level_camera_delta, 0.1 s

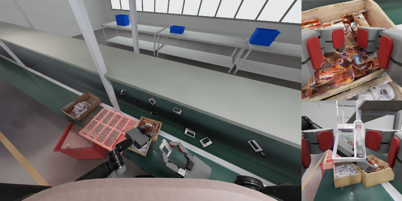R 97 643 212, -78 -16 61, 61 3 79, 33. L 15 832 436, 51 58 63, 76 4 -65, 19. Base. Camera 879, 1 73 69, 100 -1 0

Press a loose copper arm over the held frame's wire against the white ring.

R500500500500500500491 L502500499500500500504 B500500500
